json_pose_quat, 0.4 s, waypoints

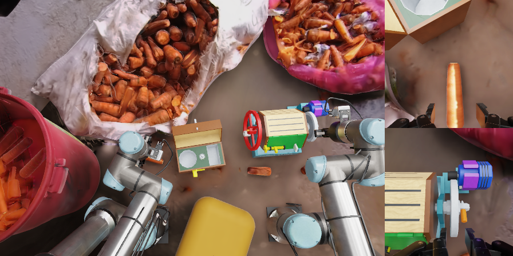R 364 -410 224, 21 1 -98, 6 -100 0, 30. L 306 299 86, 0 0 -100, -94 34 0, 63. Camera 136 112 1256, 24 -1 -97, -2 -100 1
{"right": {"position": [0.364, -0.410, 0.224], "rotation": [0.003, -0.994, -0.031, -0.104], "gripper": 0.030}, "left": {"position": [0.306, 0.299, 0.086], "rotation": [0.002, -0.575, 0.818, -0.001], "gripper": 0.063}}

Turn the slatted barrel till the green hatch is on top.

{"right": {"position": [0.374, -0.409, 0.176], "rotation": [-0.001, -0.994, -0.029, -0.102], "gripper": 0.029}, "left": {"position": [0.304, 0.299, 0.016], "rotation": [-0.002, -0.583, 0.813, 0.001]}}
